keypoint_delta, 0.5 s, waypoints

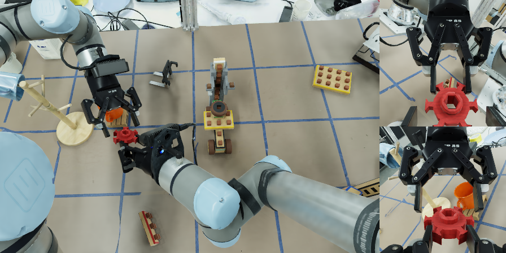R -179 573 223, -68 46 57, 73 42 54, 43. L -204 575 256, 34 45 -82, -73 -43 -54, 82. Camera 802, -5 91 42, 100 5 0

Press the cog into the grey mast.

R500500500529517521470483478 L488486526497498497503502502
